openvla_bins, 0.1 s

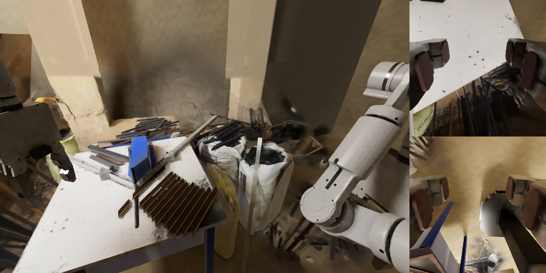R 454 307 513, 1 90 43, 4 43 -90, 101. L -500 178 587, 0 88 47, -26 45 -85, 102. Base. Head 0 28. Camera 738, 0 -88 -47

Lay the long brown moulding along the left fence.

128 128 128 128 128 128 255 128 128 128 128 128 128 255 132 127 126 128 128
